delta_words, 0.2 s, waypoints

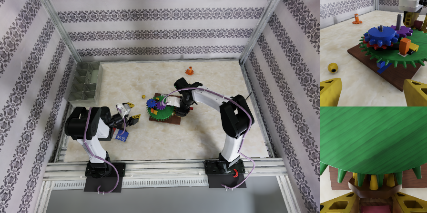R 105 897 486, -21 98 7, 19 -3 98, 30. L -144 871 474, 82 18 55, 55 3 -83, 65. Camera 957, -1 87 50, 100 1 0

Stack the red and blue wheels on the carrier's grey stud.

R right 3 down 2 near 3 tipnear 1 cw 1 tipright 1 close 12 L right 0 tipaway 0 close 1
